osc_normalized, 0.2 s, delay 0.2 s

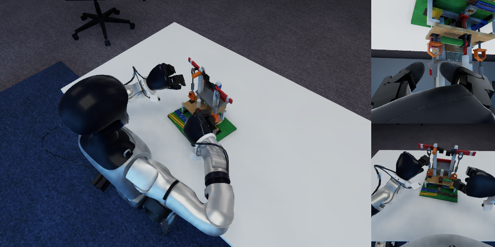R 280 -103 163, 84 12 -53, -15 99 -1, 22, tips -13 69 128, -13 99 126, -49 43 59. L 346 70 181, 77 -38 -52, 19 -64 74, 20, tips 6 68 126, 8 95 132, 46 40 57. Camera -106 -358 794, 43 39 -81, 67 -74 0

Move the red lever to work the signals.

[0.000, 0.000, 0.000, 0.000, 0.000, 0.000, 0.42, 0.000, 0.000, 0.000, 0.000, 0.000, 0.000, 0.000, 0.000, 0.000, 0.015, 0.006, -0.002, -0.178, 0.135, 0.025, 0.46, 0.000, 0.000, 0.000, 0.000, 0.000, 0.000, 0.000, 0.000, 0.000]
